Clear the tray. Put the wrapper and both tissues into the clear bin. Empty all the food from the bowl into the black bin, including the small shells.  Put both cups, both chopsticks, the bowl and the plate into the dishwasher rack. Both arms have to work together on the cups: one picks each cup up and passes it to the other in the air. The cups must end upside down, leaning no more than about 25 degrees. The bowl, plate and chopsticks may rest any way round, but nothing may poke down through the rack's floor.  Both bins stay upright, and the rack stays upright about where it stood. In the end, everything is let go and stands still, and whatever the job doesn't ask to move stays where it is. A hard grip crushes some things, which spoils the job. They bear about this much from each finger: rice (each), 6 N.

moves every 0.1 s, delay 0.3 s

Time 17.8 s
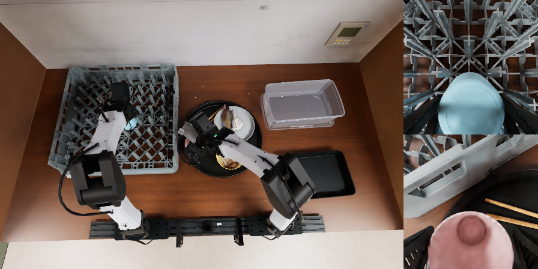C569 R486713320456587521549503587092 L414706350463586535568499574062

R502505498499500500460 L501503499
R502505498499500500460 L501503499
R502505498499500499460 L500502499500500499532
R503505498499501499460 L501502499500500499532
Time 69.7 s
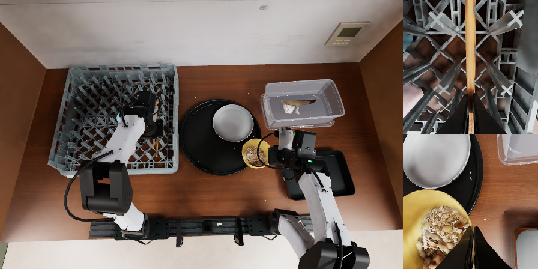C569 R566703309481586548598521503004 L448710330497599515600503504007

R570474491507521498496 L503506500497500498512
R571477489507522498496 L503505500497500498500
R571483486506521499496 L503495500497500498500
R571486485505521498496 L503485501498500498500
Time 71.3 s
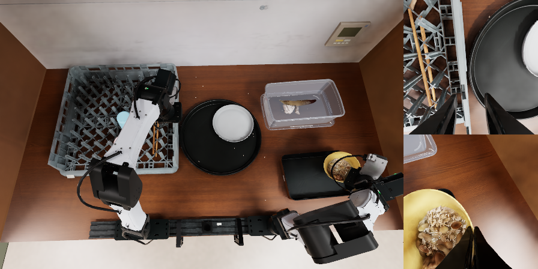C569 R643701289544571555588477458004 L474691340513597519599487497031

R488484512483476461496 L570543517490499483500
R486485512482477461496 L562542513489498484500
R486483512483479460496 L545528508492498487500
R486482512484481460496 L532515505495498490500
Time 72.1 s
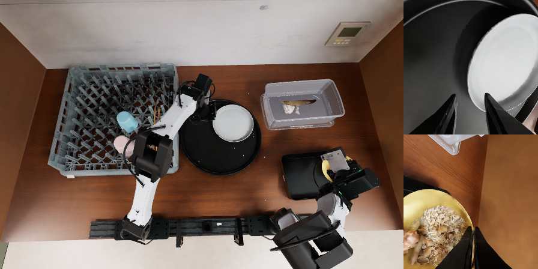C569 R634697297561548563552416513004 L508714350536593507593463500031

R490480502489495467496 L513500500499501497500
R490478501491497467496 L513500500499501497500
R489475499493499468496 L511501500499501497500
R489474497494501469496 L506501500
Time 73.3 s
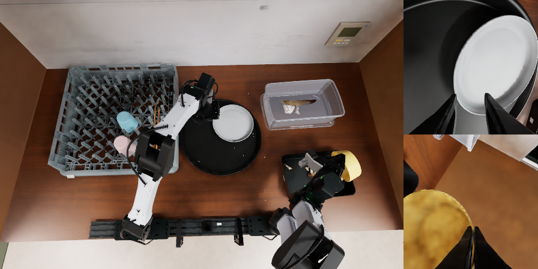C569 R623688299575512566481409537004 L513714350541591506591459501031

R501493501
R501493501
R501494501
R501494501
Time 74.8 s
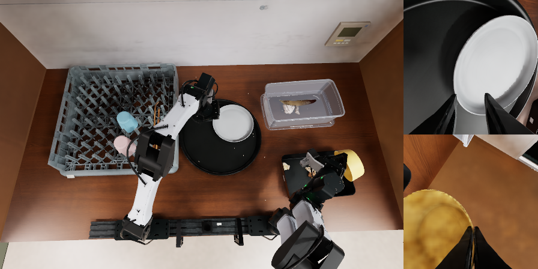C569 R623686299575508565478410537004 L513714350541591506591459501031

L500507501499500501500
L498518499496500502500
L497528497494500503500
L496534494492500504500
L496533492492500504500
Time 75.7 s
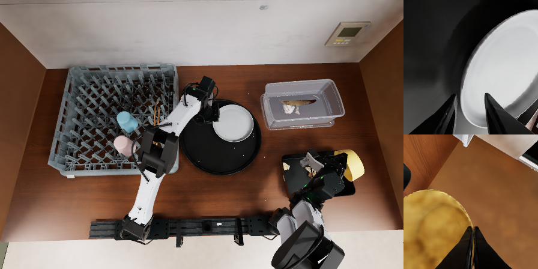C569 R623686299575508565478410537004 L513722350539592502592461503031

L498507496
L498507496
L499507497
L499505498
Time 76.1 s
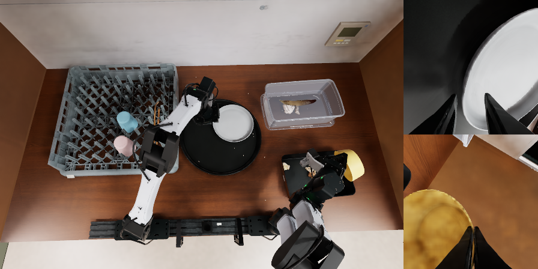C569 R623686299575508565478410537004 L513723350538592501592462503031

L499502499500500500476
L500500500500500500476
L500500499500500500482
L500500499500500500494
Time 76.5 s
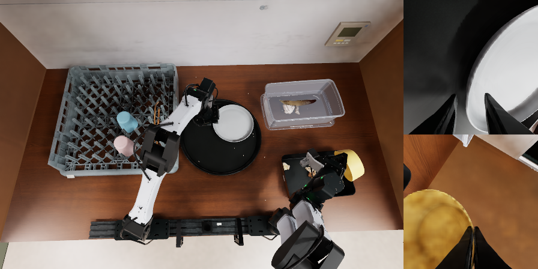C569 R623686299575508565478410537004 L512724349537593499593463504025

hold
hold
hold
hold
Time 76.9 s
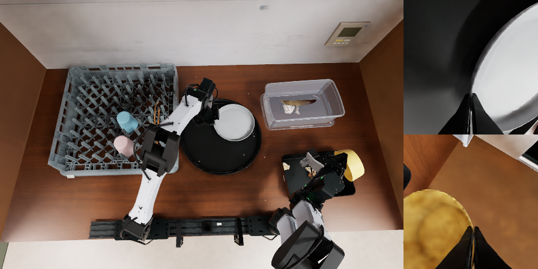C569 R623686299575508565478410537004 L512725349537593499593463504004

L500495501501500500497
L501491502502500499497
L498477503504497498497
L495463505505494498497
L479445504503482499497
L464429505502471500497
L443422506500460500497
L431425507500455500497
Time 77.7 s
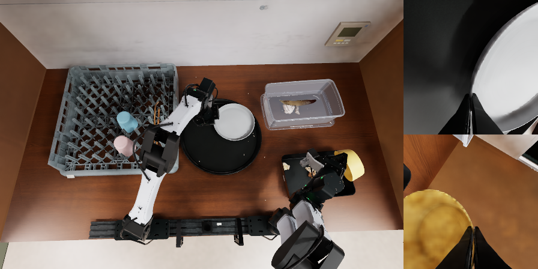C569 R623686299575508565478410537004 L512722349537593500593463506004

R498499501501499501496 L422436504499452501497
R496498503 L419445501499452501497
R479491513507491506496 L416456499499451501497
R463485522513484511496 L413463498500450501497
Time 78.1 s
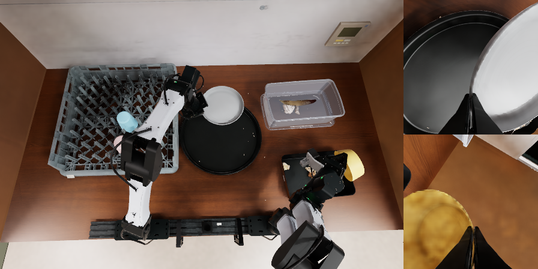C569 R623686299575508565478410537004 L495701352535593515584462539004

R444475530520476518496 L410478497500448500497
R432471536522471524496 L408490497500446500497
R423470535521468529496 L417509498500449501497
R421470532517467533496 L427522498500453501497
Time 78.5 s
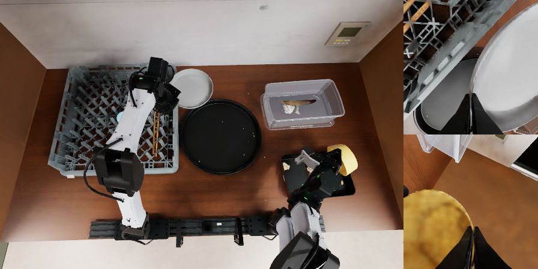C569 R616683304567508574480406529004 L468688355523593529554463575003

R418475527511467536496 L451528495499466502497
R416476524506467538496 L469527493499477502497
R414481520498469539496 L484517495500487502497
R414485518492470539496 L491511495499493502497
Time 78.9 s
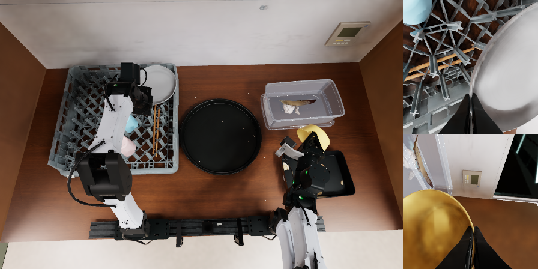C569 R590675317534507594501400507004 L442694357507593536511463592003

R413490516485473537496 L492504496500495502497
R413497515478474535496 L492502496500497502497
R413501512473477531496 L493501495499497502497
R413501511471480529496 L493499496499498502497
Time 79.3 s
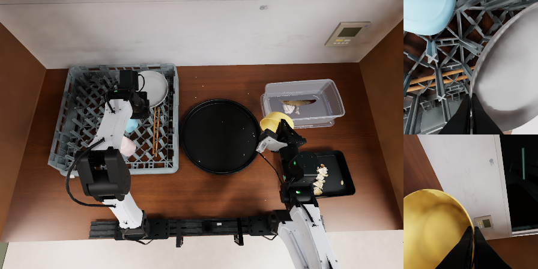C569 R561667326494513599534407515004 L437700356502593536499464593003

R412501509469484525496 L493499496500498502528
R412505508467486522496 L493499496500498502528
R413509507466490519496 L494498496500498502517
R413510506465493517496 L496497497
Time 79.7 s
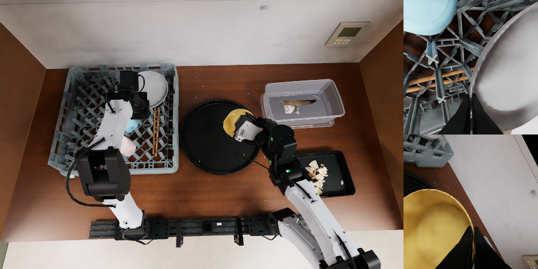C569 R531668332462536585550430551004 L437701356502593536498464593008

R414513505465496514496 L498490498
R414514505465499512496 L499484498
R416518505466503509496 L492471494
R416521505466505508496 L484458495502499499500
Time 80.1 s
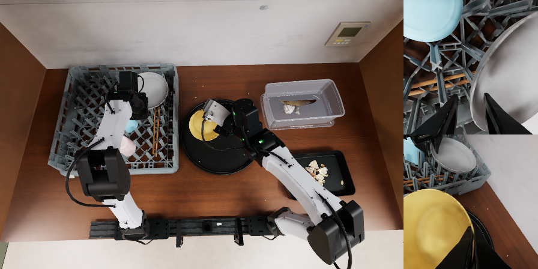C569 R501670336445555563551463578004 L436701356500593536497464593030

R424525504467509506496 L464447489505496499500
R432527504469511504496 L450444483506495499500
R454522501476510503496 L440450473505493499540
R471515500484508503497 L437456472505492499540
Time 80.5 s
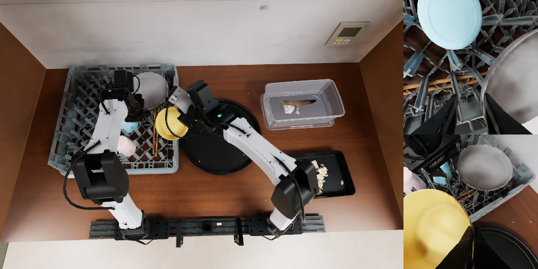C569 R472675339440569541553495585004 L431697350498595530494470595030

R489507499490505502496 L439462470505492500540
R496504499494503501496 L440465470506493501523
R499506497495501499497 L456470479506496501511
R500510496496500498496 L471474488506499501500
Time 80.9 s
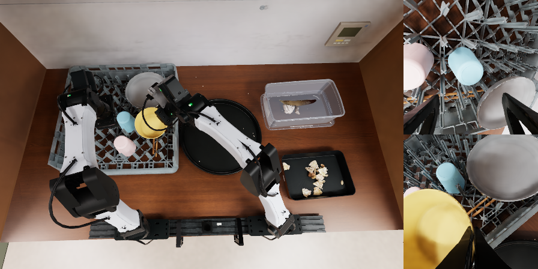C569 R456681341441575530560515579004 L408684339493595530480469593075

R500511496496500498496 L489481499505502500500
R500512496496499498497 L500486505505504500500
R500511496497499498497 L503487507504504500500
R499506497 L503488506504504500500
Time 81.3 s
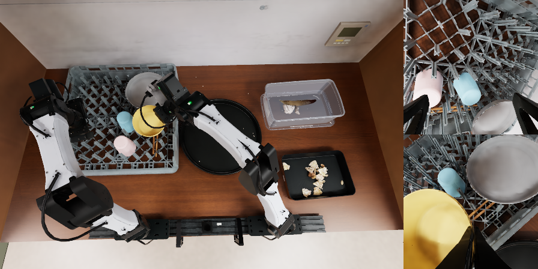C569 R456680342441575531562517577004 L391678330488594531470467590092

R500501498 L503488507504503500500
L503488507504503499500
L503490505504503499500
L503494504502502499500
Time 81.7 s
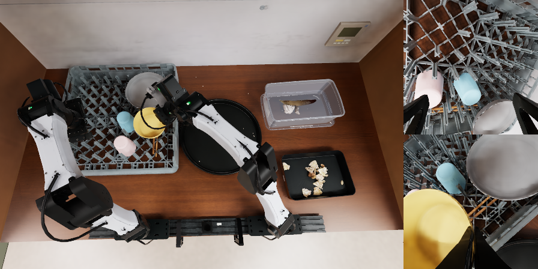C569 R456682341442576528562518577004 L391677330488594531471467590092

L502498502
L500499501
hold
hold
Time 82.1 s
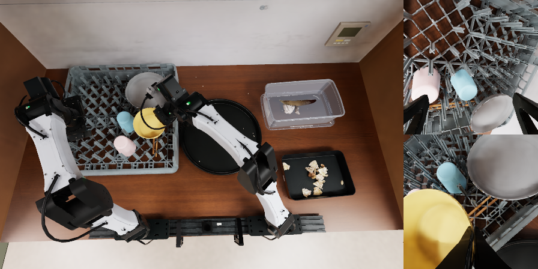C569 R455683341442577528561519577004 L392674331490593534473464589092

R500503499
R499506498499500499497
R499518497497500497497
R499529498495500495497
R499538499494500494497
R499541500494501494497
R499529501496501496497
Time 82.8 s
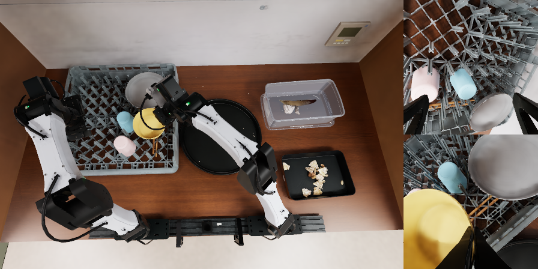C569 R455683340442577527561519577004 L392674331490593535473464589092

R500518501497501498497
R500511501
R501509501
R500509501
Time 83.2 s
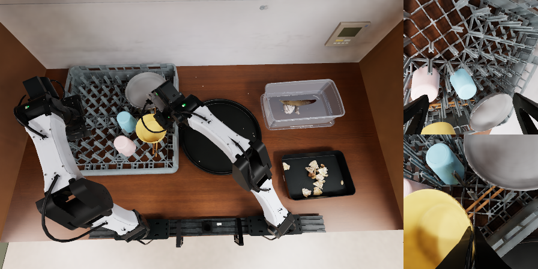C569 R455693340446581523562520576004 L392674331490593535473464589092

R500509501
R501509501499501499534
R500509501499501499534
R501508501499501499521
R501508501
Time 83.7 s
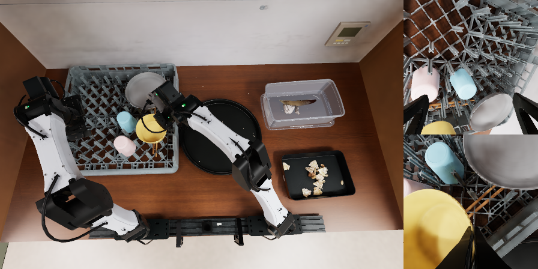C569 R455693340447581523562520576010 L392674331490593535473464589092

R501506501
R501504500
R501503500
hold
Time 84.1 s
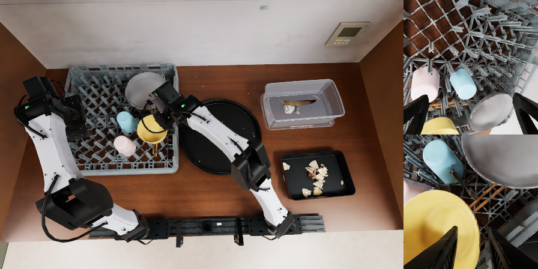C569 R455695340447582522563520575037 L392674331490593535473464589092

hold
hold
R500496500
R500491500
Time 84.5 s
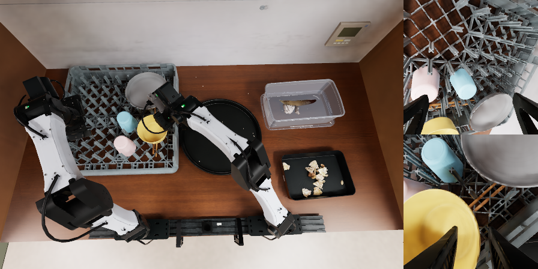C569 R455695340447582522563520575037 L392674331490593535473464589092

R504477497
R508463495
R521450485504500503500
R535441476506501504500
R548438462506500505540
R551437458507500506540
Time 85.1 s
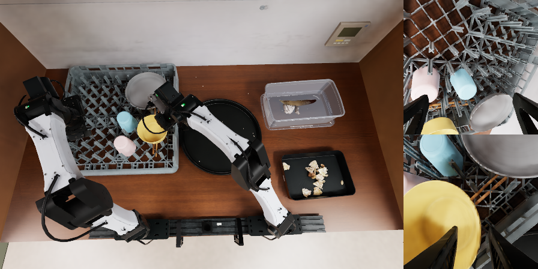C569 R457695338450585519564521574037 L392674331490593535473464589092

R542453465505500505533
R531468475504500503516
R517481489503500502507
R510486496503499502500
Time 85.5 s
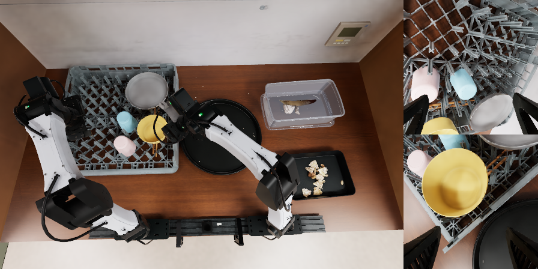C569 R471684324449584519563521575081 L392674331490593535473464589092

R506483500503500503500
R505480501504500503500
R504479501504500504500
R504479501504500504500
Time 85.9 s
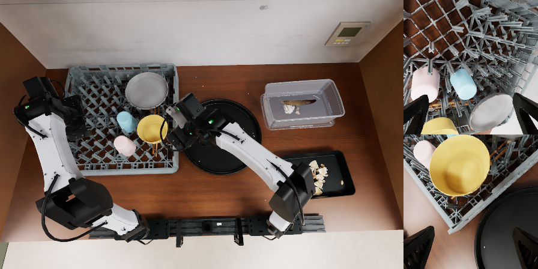C569 R475682319450584519563521575092 L392674331490593535473464589092

R504481501504500503500
R503487501503500502500
R501495501
hold
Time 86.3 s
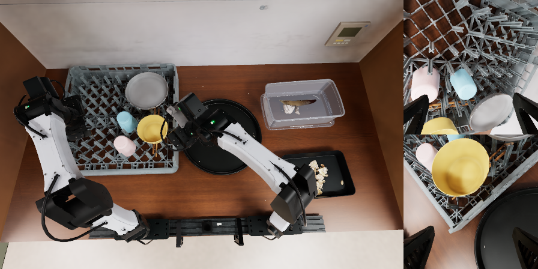C569 R476679319448583521563521575092 L392674331490593535473464589092

hold
hold
hold
hold
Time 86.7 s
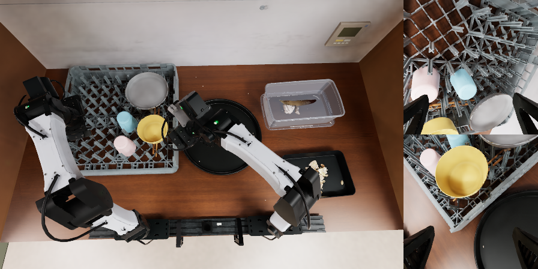C569 R476677319447582522563520575092 L392674331490593535473464589092

hold
hold
hold
hold
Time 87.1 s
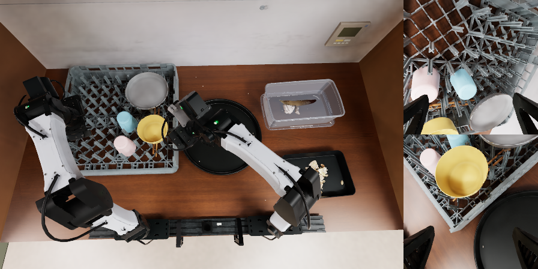C569 R476677319447582522563520575092 L392674331490593535473464589092

hold
hold
hold
hold
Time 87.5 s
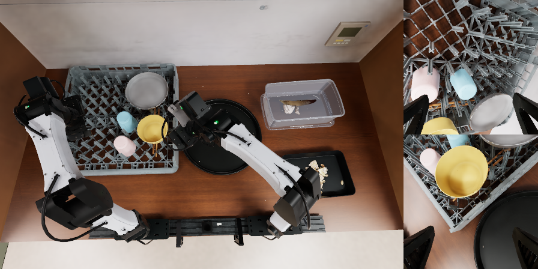C569 R476677319447582522563520575092 L392674331490593535473464589092

done
